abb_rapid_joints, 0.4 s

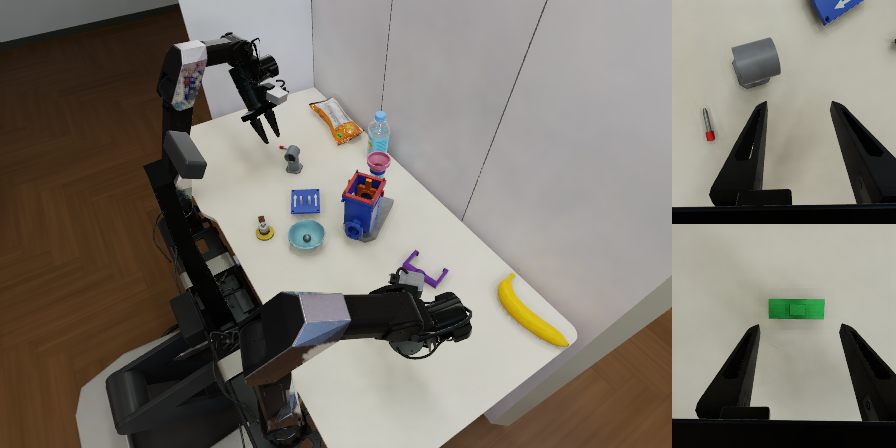R joints -19 95 -69 50 26 -57, 279 -339 97, 36 36 -86, 70 -71 0, 65. L joints 12 114 -102 80 -33 70, 307 303 130, 11 -54 -84, -86 -48 19, 50. Camera -15 -563 831, 34 54 -77, 85 -53 0
T_ROB_R: MoveAbsJ [-18.6,94.6,-68.8,49.9,26.0,-57.5], vmax, fine, tool0;
T_ROB_R: g_MoveTo 64.7;
T_ROB_L: MoveAbsJ [11.5,113.5,-101.7,80.3,-33.2,69.7], vmax, fine, tool0;
T_ROB_L: g_MoveTo 49.8;

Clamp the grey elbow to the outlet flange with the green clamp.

T_ROB_R: g_MoveTo 64.4;
T_ROB_L: MoveAbsJ [18.5,119.1,-95.7,75.0,-45.1,89.5], vmax, fine, tool0;
T_ROB_L: g_MoveTo 50.9;
